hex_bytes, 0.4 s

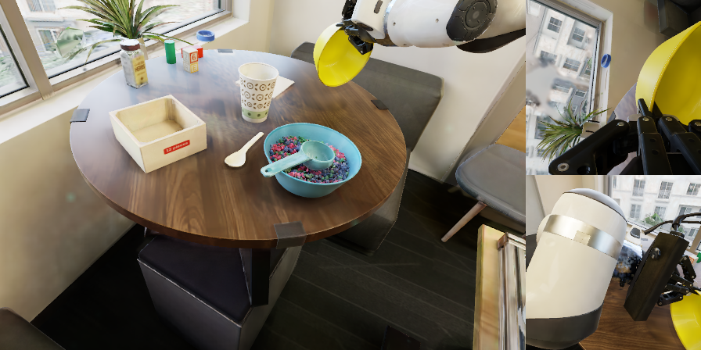R 209 204 765, -28 33 90, 48 86 -17, 4. Camera 387, 7 67 74, 100 -10 0

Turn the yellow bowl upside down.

8058C97E7A059A2A71FFD
